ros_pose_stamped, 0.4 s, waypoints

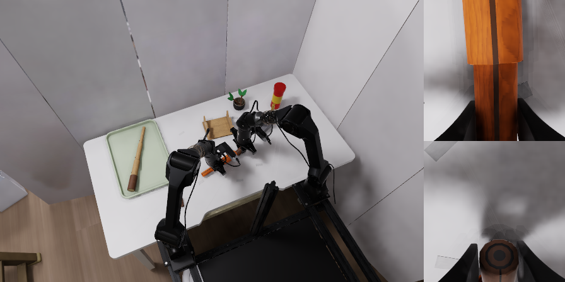R 305 -132 30, -2 -1 -100, -97 -26 2, 26. L 273 14 20, 4 -23 -97, -98 -22 1, 27. Camera -333 279 1292, 49 -20 -85, -38 -92 -1
right_pose: {position: {x: 0.3048, y: -0.1318, z: 0.0298}, orientation: {x: 0.793, y: -0.610, z: -0.004, w: 0.007}}
right_gripper: {position: 0.0262}
left_pose: {position: {x: 0.2725, y: 0.0135, z: 0.0197}, orientation: {x: 0.776, y: -0.620, z: 0.089, w: 0.075}}
left_gripper: {position: 0.0271}

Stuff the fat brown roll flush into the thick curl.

right_pose: {position: {x: 0.3051, y: -0.1235, z: 0.0291}, orientation: {x: 0.791, y: -0.612, z: -0.002, w: 0.002}}
right_gripper: {position: 0.0156}
left_pose: {position: {x: 0.2722, y: 0.0137, z: 0.0197}, orientation: {x: 0.776, y: -0.620, z: 0.088, w: 0.076}}
left_gripper: {position: 0.0158}
